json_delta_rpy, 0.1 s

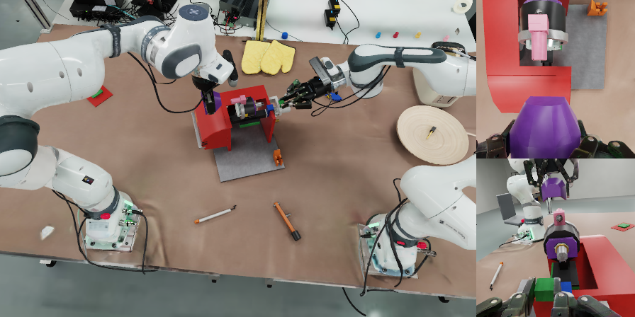R 391 -93 242, -38 87 -31, 93 37 -7, 22. L 307 170 310, 0 -1 -100, -94 -33 0, 66. Camera -283 28 1110, 44 3 -90, 9 -100 1

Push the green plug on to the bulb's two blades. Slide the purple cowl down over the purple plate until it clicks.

{"right": {"position": {"x": 0.4, "y": 4.2, "z": 0.8}, "rotation": {"roll": 0.4, "pitch": 0.3, "yaw": -0.2}, "grip": 0.00}, "left": {"grip": 0.30}}
